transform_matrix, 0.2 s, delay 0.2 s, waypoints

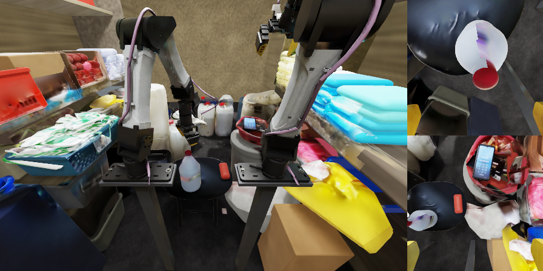R 275 -247 1086, 51 0 -86, -2 -100 -1, 94. L 280 87 718, 1 0 -100, -87 -50 -1, 94. Camera -320 2 1114, 85 1 -53, 1 -100 0
right matrix: 0.862 -0.018 0.506 0.275 -0.021 -1.000 0.001 -0.247 0.506 -0.012 -0.862 1.086; gripper: 0.094
left matrix: 0.499 -0.866 0.013 0.280 -0.866 -0.500 -0.003 0.087 0.009 -0.010 -1.000 0.718; gripper: 0.094

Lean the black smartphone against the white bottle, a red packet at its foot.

left matrix: 0.504 -0.864 -0.001 0.275 -0.864 -0.504 0.000 0.087 0.000 0.001 -1.000 0.703
